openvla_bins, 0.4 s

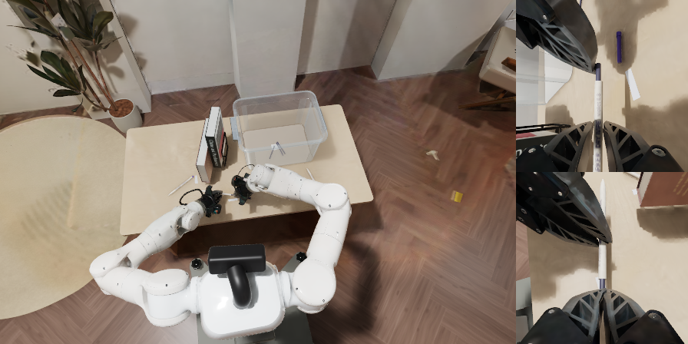R -107 103 1413, -53 32 78, 16 -87 47, 4. L -176 102 1418, 44 -29 85, -10 92 37, 9. Camera 1360, 0 -47 -88

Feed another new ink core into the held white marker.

125 127 129 128 128 128 63 128 128 128 128 128 128 0
